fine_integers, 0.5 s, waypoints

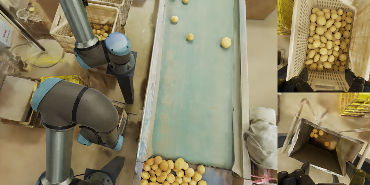R -84 10 349, 0 0 -100, -26 97 0, 74. L -337 741 466, 0 -1 -100, -9 100 -1, 75. Camera 162 -72 1526, -4 25 -97, 99 15 0
-8352,972,34867,4121,-31097,-29,7432,-33656,74054,46584,-1441,31359,-81,7511

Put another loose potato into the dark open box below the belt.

-8353,950,35980,4123,-31083,-28,7462,-33657,74061,46578,-1442,31360,-63,7487
